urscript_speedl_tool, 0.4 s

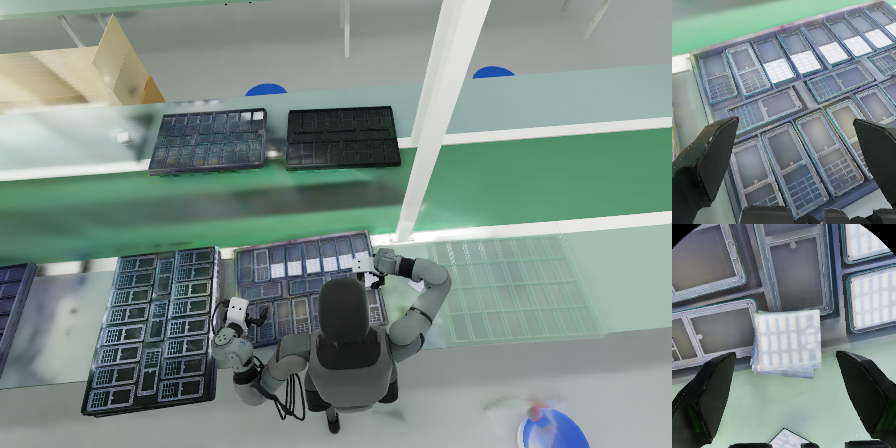R 106 1105 424, -15 99 2, 8 -1 100, 73. L -280 1001 292, 25 57 79, 96 -2 -29, 82. Camera 1161, -2 87 50, 100 3 0

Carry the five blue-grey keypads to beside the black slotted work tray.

speedl(in_tool([0.001, 0.003, 0.015, -0.06, -0.05, 0.01]), a=5) # right
rq_move(29) # right
speedl(in_tool([0.000, 0.000, 0.000, 0.00, 0.00, 0.00]), a=5) # left
rq_move(0) # left
